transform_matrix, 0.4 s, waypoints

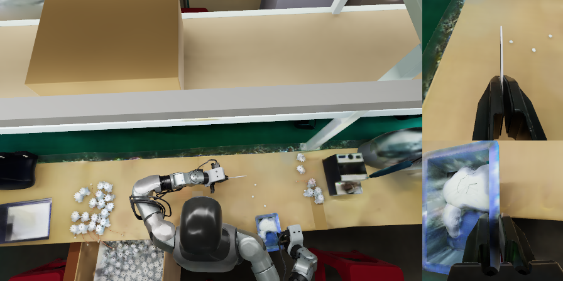R 19 -299 60, 50 33 -80, 15 -94 -29, 8. L 240 -73 94, 13 -82 -56, -99 -16 1, 2. Camera 44 -20 1141, 33 2 -94, 3 -100 -1
right matrix: 0.855 0.148 0.496 0.019 -0.027 -0.944 0.328 -0.299 0.517 -0.294 -0.804 0.060; gripper: 0.008
left matrix: 0.104 -0.986 0.129 0.240 -0.548 -0.165 -0.820 -0.073 0.830 0.014 -0.558 0.094; gripper: 0.002

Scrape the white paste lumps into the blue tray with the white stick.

right matrix: 0.854 0.117 0.507 -0.075 -0.048 -0.952 0.301 -0.283 0.518 -0.282 -0.808 0.054; gripper: 0.000
left matrix: 0.176 -0.955 0.238 0.232 -0.540 -0.296 -0.788 -0.131 0.823 0.010 -0.568 0.041; gripper: 0.000
